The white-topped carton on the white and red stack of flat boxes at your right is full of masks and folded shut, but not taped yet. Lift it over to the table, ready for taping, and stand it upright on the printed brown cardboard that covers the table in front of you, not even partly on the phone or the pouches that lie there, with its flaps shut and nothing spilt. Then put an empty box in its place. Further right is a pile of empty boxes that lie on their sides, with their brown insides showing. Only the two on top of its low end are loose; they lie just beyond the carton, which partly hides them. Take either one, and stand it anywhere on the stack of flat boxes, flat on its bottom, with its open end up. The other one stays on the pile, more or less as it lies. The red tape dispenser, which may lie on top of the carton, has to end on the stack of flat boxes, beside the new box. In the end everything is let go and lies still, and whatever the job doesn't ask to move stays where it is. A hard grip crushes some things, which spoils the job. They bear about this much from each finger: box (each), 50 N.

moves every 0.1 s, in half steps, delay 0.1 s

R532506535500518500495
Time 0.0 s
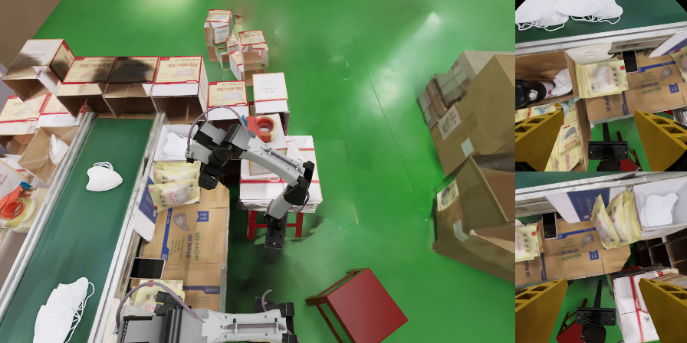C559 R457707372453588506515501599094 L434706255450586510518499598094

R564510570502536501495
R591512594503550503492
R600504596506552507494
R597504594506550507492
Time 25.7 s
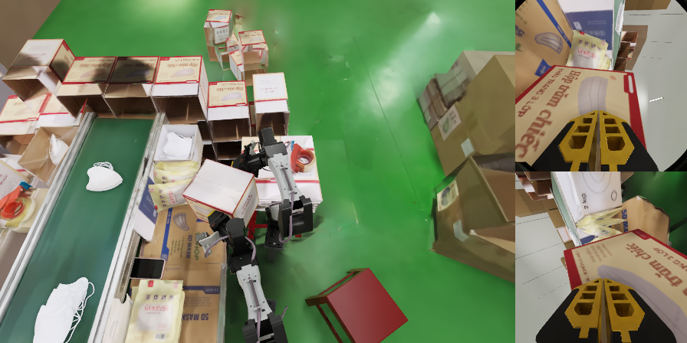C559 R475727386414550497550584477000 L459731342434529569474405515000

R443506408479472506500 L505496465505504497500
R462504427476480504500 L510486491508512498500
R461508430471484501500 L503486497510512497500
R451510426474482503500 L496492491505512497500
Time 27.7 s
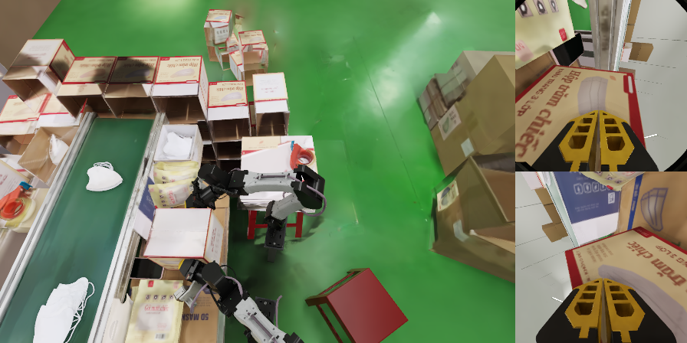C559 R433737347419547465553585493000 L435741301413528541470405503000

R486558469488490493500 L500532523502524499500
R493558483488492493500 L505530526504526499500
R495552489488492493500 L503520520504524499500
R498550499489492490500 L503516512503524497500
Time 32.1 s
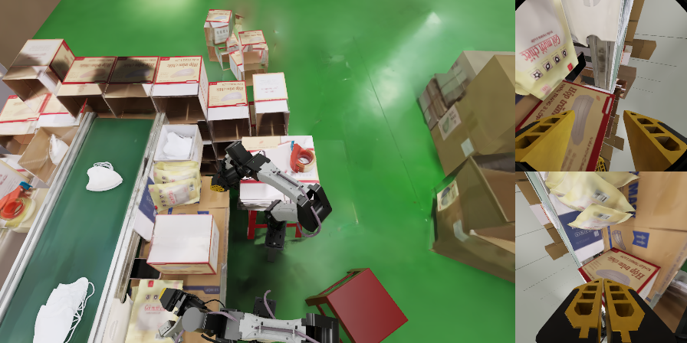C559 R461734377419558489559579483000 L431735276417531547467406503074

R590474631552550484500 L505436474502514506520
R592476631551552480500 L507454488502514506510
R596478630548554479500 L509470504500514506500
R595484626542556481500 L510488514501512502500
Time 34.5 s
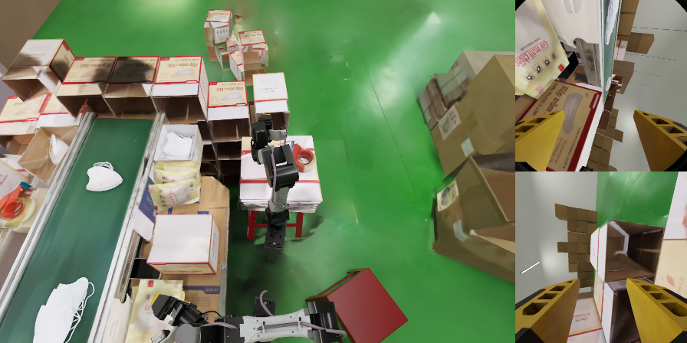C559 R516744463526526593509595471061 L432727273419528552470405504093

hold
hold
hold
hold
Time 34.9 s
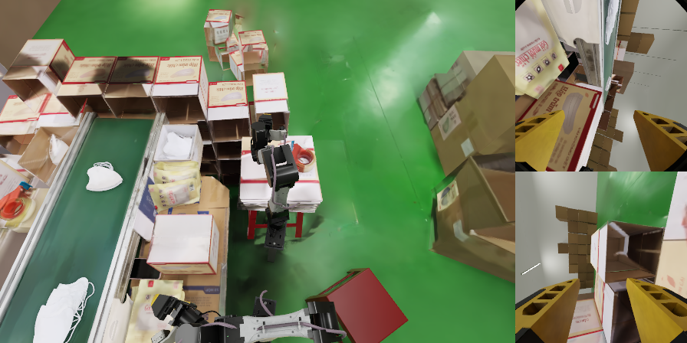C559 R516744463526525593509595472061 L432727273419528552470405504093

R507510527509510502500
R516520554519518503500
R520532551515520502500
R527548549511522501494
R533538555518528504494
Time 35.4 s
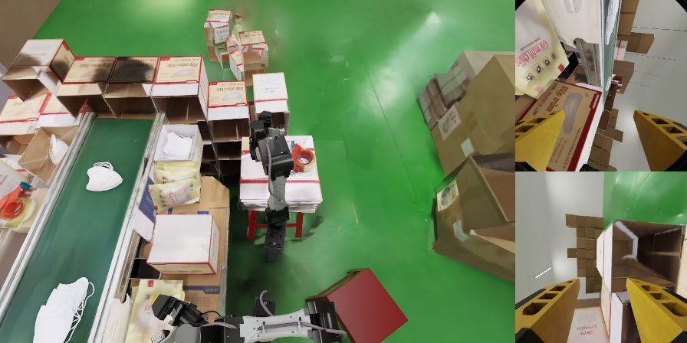C559 R517746471533514593504599483058 L432727273419528552470405504093

R528532551515524502500
R532538550511524501495
R535530553513522501495
R530524544511518501500
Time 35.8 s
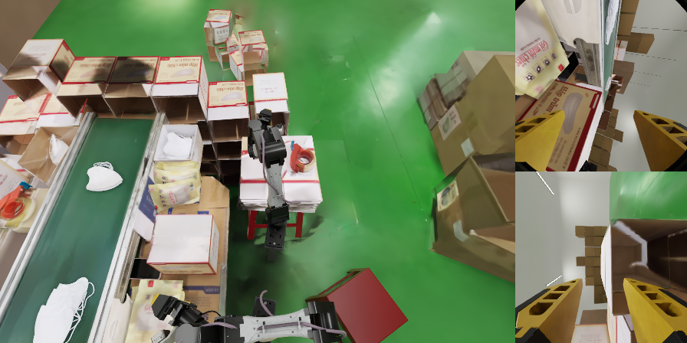C559 R518749482543503590501600496051 L432727273419528552470405504093

R528526536502514499493
R524520535499510498494
R520514538499508498500
R519520526496506499500
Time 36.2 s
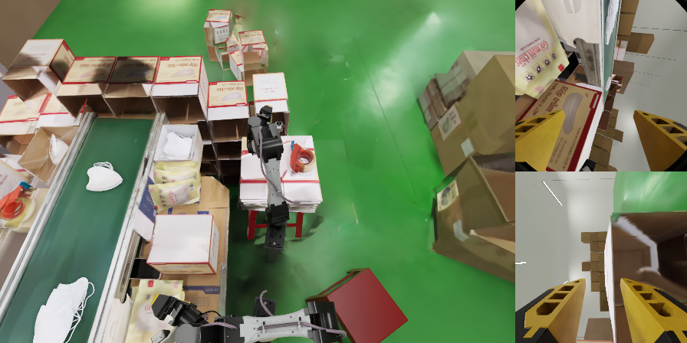C559 R520750489547500588499600501045 L432727273419528552470405504093

R518522520493504498494
R517520518493502498494
R515520519495502497500
R515522519495502497500
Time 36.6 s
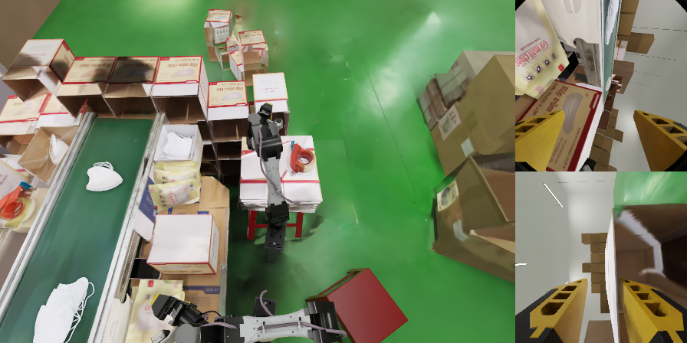C559 R520750492548500587499600501039 L432727273419528552470405504093

R513524519493500498500
R515522519493500498500
R515520517493500498500
R513520511493500498500
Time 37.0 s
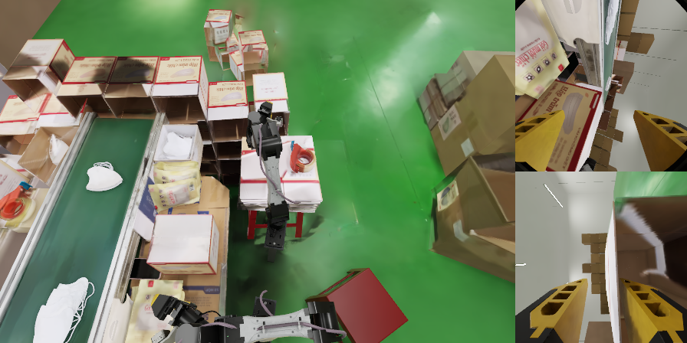C559 R520750495549500587499600501039 L432727273419528552470405504093

R512522507493500498500
R511524503493500498500
R511524503493500498500
R513524503493500498500
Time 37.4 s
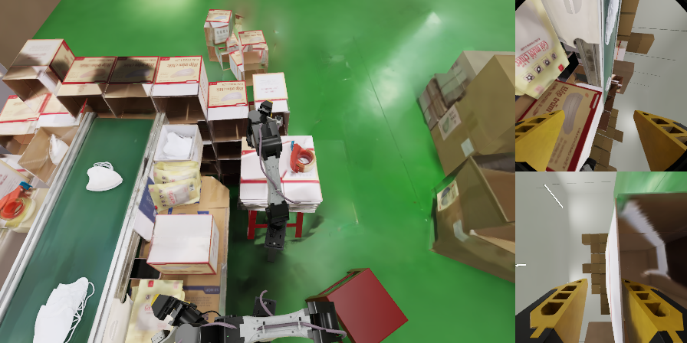C559 R520750496549500587499600500039 L432727273419528552470405504093

R511522503493500498500
R511518501
R506510500
R501504502
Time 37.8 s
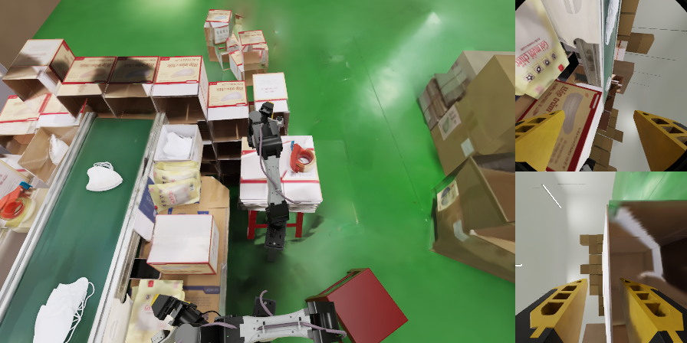C559 R522752496550502586500600498039 L432727273419528552470405504093

R498504501
R498504501
hold
hold
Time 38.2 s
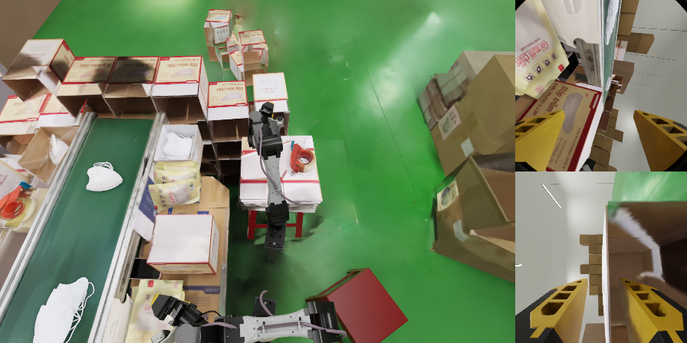C559 R522752496550502587500600498039 L432727273419528552470405504093

hold
R500504500500500500495
R500508500500500500495
R500506500500500500490
R500502500500500500490
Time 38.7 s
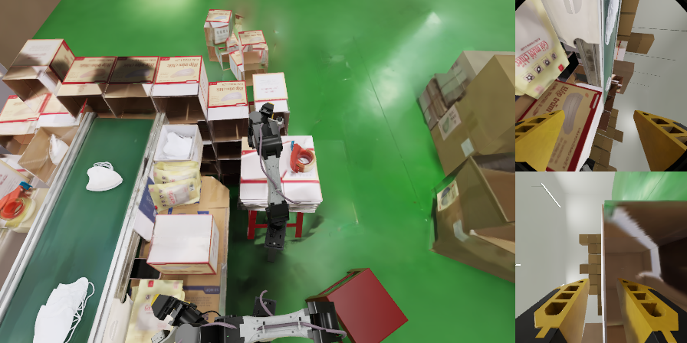C559 R522754496550503587500600497031 L432727273419528552470405504093

R500496500502500499490
R500494500502500499490
R502494499502500499490
R501494498502500499490
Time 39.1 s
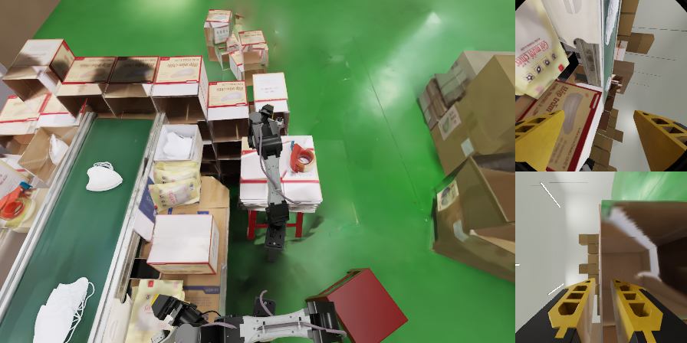C559 R522754496549503587500600497013 L432727273419528552470405504093

R501496498502500499492
R501498498502500499494
R501500498500500500495
R501500498
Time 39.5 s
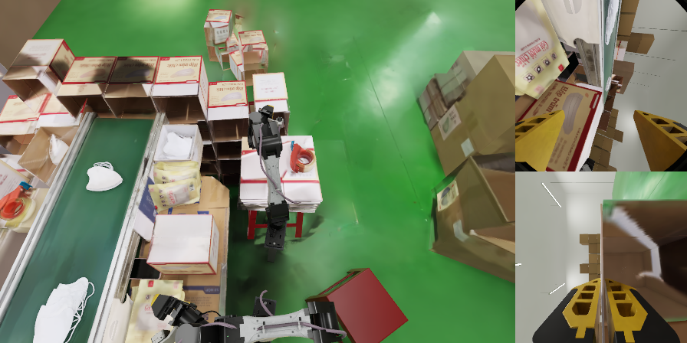C559 R522753496549501587500600498002 L432727273419528552470405504093

hold
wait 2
R501460498496500501505
R501418496494500500500
R507374488489496499500
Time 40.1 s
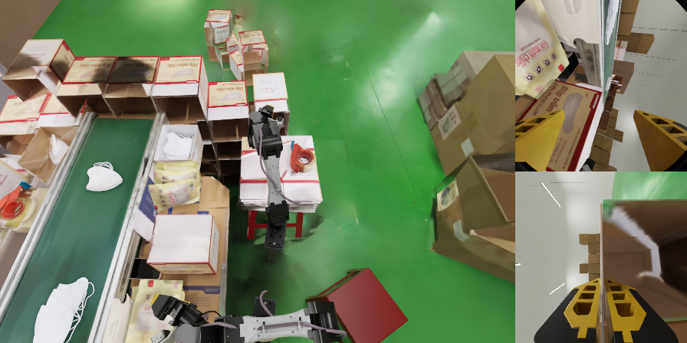C559 R522752496549506587500600493002 L432727273419528552470405504093

R512348482491492496500
R525332471489486497500
R535322462486480493500
R544308449479470489500
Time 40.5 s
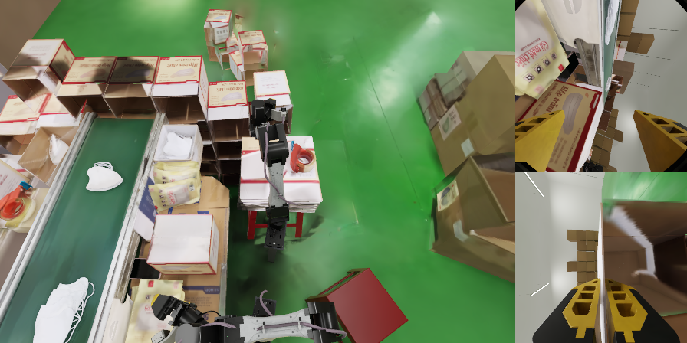C559 R526738491544523587504596473002 L432727273419528552470405504093

R551300449481464492500
R546292448481458492500
R536290449483452492500
R507302448487446489500
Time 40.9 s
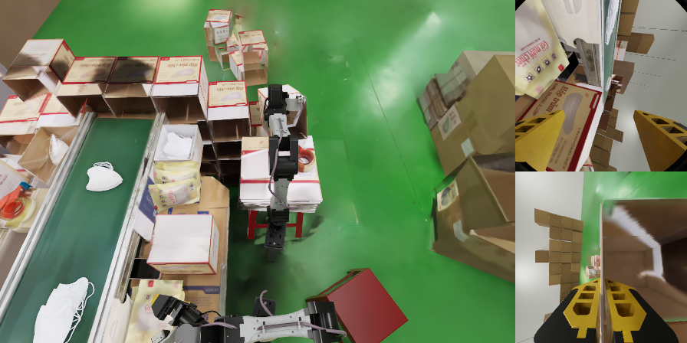C559 R538720480532549581513583445002 L432727273419528552470405504093

R486318446490442486500
R455348446493438481500
R437372442492436477500
R416392441493436473500
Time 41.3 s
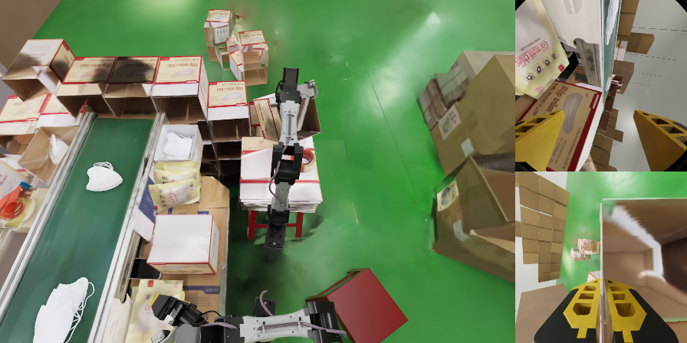C559 R536705470512564576533569436002 L432727273419528552470405504093

R406406440494436469500
R398418442495436466500
R394430443493436467500
R396446445493438467500
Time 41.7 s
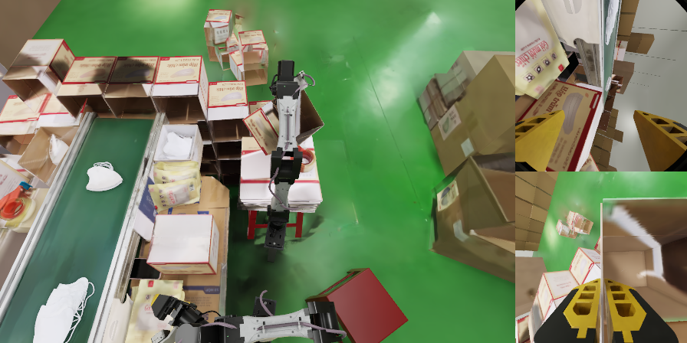C559 R522698458499574568561554442002 L432727273419528552470405504093

R400464450493440465500
R397492448492442461500
R399510446495446456500
R400528444499450451500
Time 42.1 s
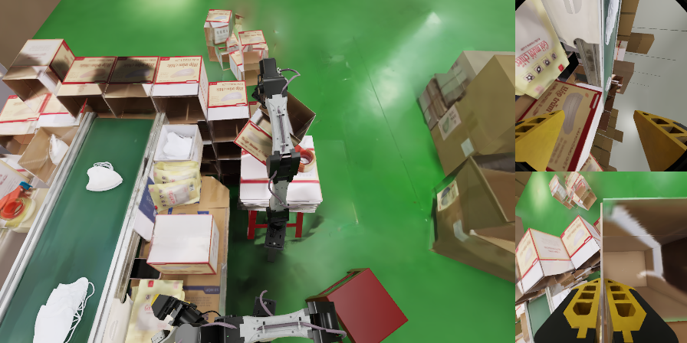C559 R504698449490581558585537463002 L432727273419528552470405504093

R406548434501454448500
R421548434506460451500
R435540441513466455500
R457536454515476463500
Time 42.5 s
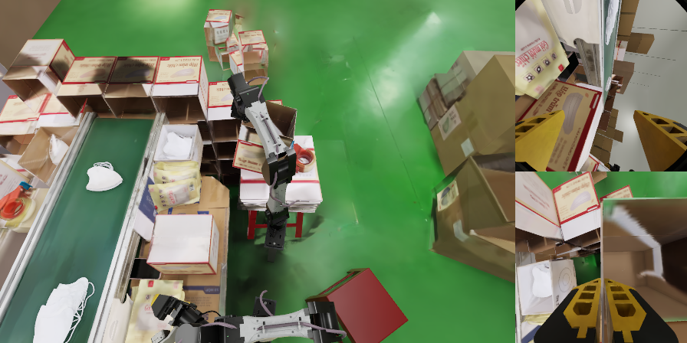C559 R484714437495587550599511490002 L432727273419528552470405504093

R470538464515482469500
R491536480515490477500
R501534489515496486500
R511532493514500492500
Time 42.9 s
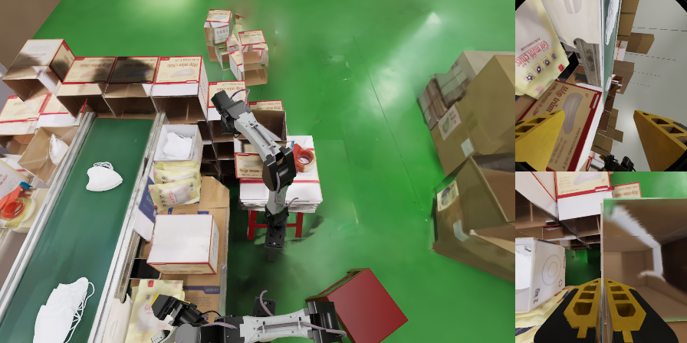C559 R479725434500587550600501498002 L432727273419528552470405504093

R511530495513502494500
R511516493510502497500
R504508493
R502500491
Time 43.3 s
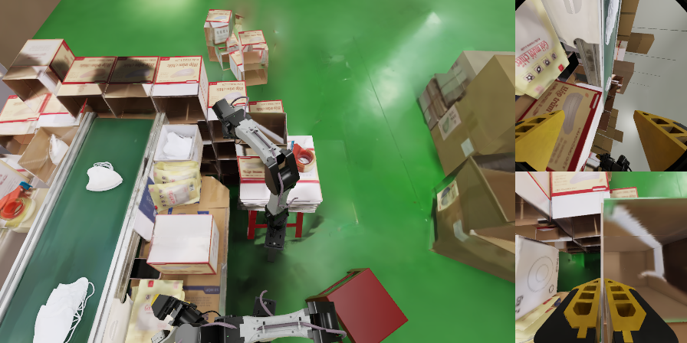C559 R481729435502584554600499498002 L432727273419528552470405504093

R500498492
R500498492
R500496492
R500496494
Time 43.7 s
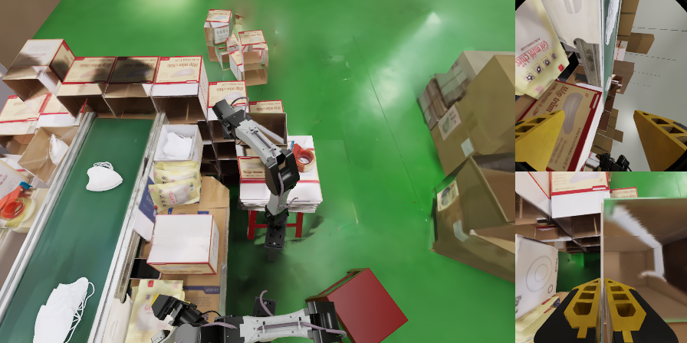C559 R481729434502584555600498499002 L432727273419528552470405504093

R501496496
R499496496
R499496498
R499496498
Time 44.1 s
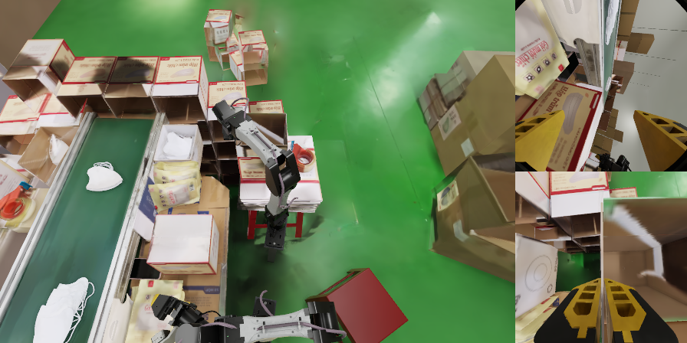C559 R481729434502584555600498498002 L432727273419528552470405504093

R499496498
R498496499
hold
hold
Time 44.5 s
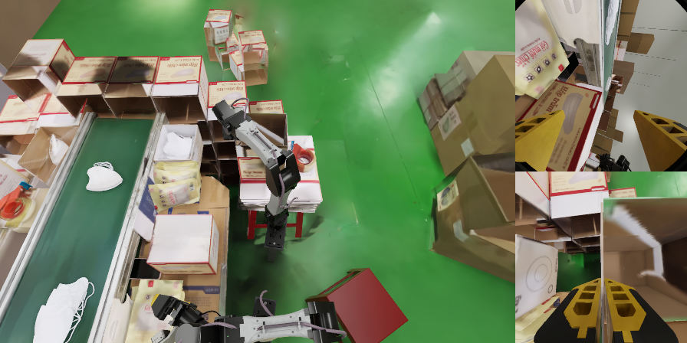C559 R481729434502583555600499497002 L432727273419528552470405504093

hold
R498498501500498500532
R498498501500498500532
R501498502500498500517
hold
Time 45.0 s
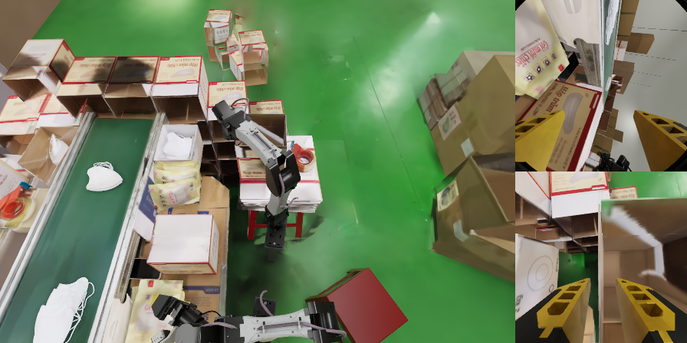C559 R481729433502584555600500497032 L432727273419528552470405504093

hold
R502496501
R502464491501500498509
R501432481501500498509
R489408480511500501516
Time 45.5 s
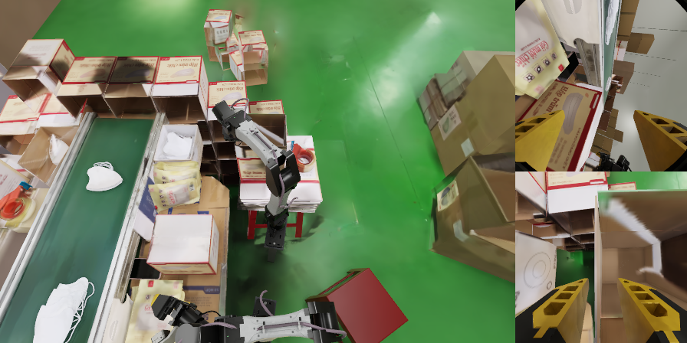C559 R482726430504586551600497499041 L432727273419528552470405504093

R479408483516502504511
R479426475517504502519
R479434475518506504514
R480442472519508503521
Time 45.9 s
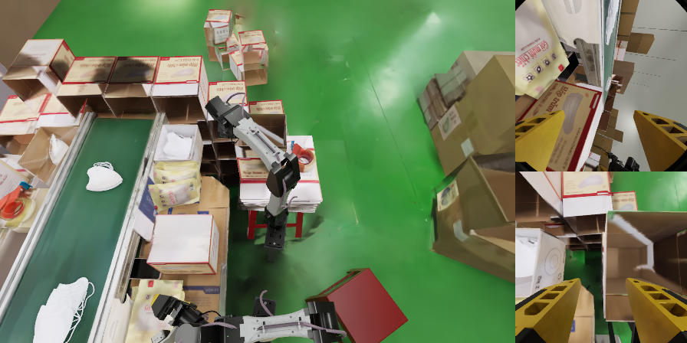C559 R477715424501583555600498502065 L432727273419528552470405504093

R480444472521508503515
R480444470523508502521
R480444470526510504515
R490456486522512505507
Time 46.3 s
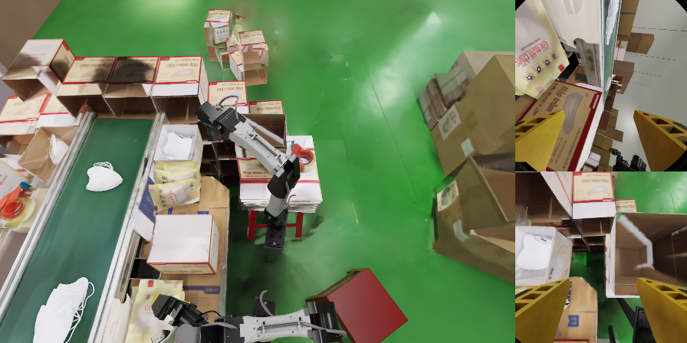C559 R472709417501579561600497503093 L432727273419528552470405504093

R498468501516512504500
R507478511511510503500
R504482509509508502500
R502486508507506502500
